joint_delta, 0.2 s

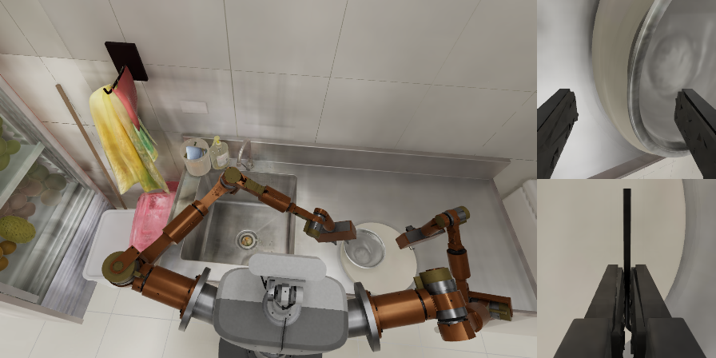R joints 103 -54 -71 -118 53 127 2, 329 -534 479, 12 -3 -99, 37 -93 7, 2. L joints -9 110 11 -72 -88 42 -110, 310 -253 474, 2 -46 -89, 0 -89 46, 43. Camera -187 35 1641, 56 3 -83, 9 -100 2

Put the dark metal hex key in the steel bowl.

R526483477485496528531498 L486434522395623518401501
